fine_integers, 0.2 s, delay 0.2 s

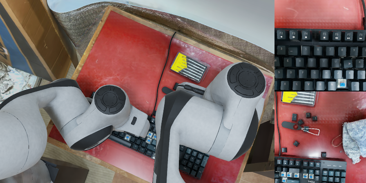R 332 -232 303, -1 2 -100, -3 -100 -2, 78. L 250 4 143, -2 1 -100, -8 -100 -1, 38. Camera 117 -108 1166, 23 8 -97, 31 -95 0
33191,-23200,30339,-31229,423,104,7800,24976,404,14324,-31309,1233,297,3842

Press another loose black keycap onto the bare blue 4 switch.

33192,-23199,30340,-31229,423,104,7800,24859,547,15329,-31439,1395,-52,3955
